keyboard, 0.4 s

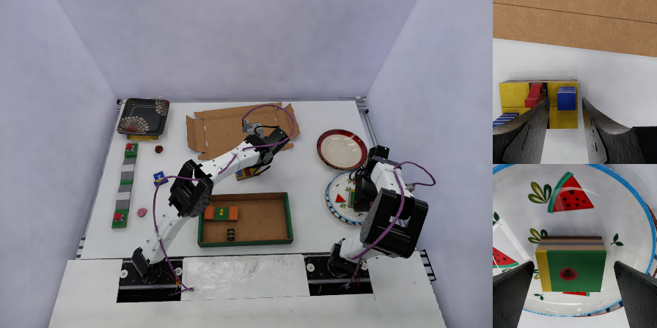R 415 908 396, 32 95 -2, -25 7 -97, 86. L 35 901 555, -18 77 61, 96 1 28, 35. Camera 953, 0 86 51, 100 -1 0

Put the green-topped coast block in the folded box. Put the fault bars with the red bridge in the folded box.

L> f1
